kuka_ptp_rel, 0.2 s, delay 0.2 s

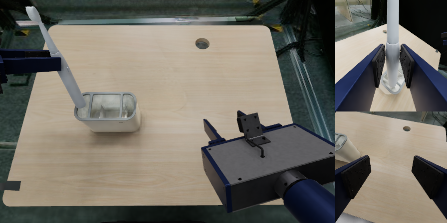R joints -82 92 72 -137 -2 101 3, 442 -174 201, 68 17 -72, 24 -97 0, 62. L joints -135 -125 54 -97 -10 109 54, 553 158 251, 40 -76 -51, -76 -58 28, 21. Camera 314 -59 579, 38 -1 -93, -1 -100 1

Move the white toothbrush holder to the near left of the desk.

R: PTP_REL {A1 0.06, A2 -0.02, A3 -0.06, A4 -0.08, A5 -0.18, A6 0.12, A7 0.02}
R: GRIP(61.9)
L: GRIP(0.0)
